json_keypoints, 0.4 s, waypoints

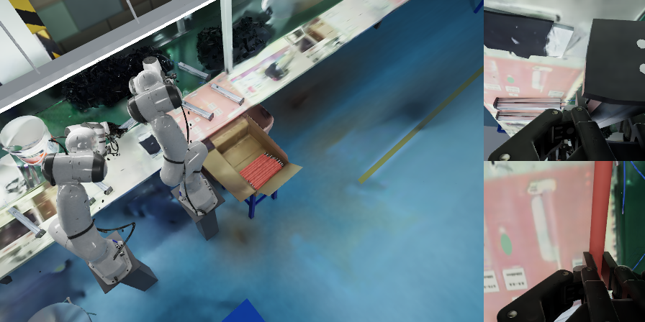R 513 -446 128, -2 1 -100, 99 -13 -2, 14. L 505 -170 136, 14 -70 -70, 98 19 0, 32. Camera -677 -28 1675, 34 -30 -89, -64 -76 1
{"right": {"points": [514.9, -447.4, 248.1, 496.1, -443.6, 128.4, 529.9, -448.0, 127.8]}, "left": {"points": [488.1, -86.1, 219.8, 530.1, -165.5, 136.2, 479.4, -175.4, 136.1]}}

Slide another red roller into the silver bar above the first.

{"right": {"points": [502.2, -447.8, 248.5, 490.0, -445.7, 128.8, 509.9, -448.3, 128.4]}, "left": {"points": [488.1, -86.0, 219.7, 514.8, -168.5, 136.1, 494.9, -172.4, 136.1]}}
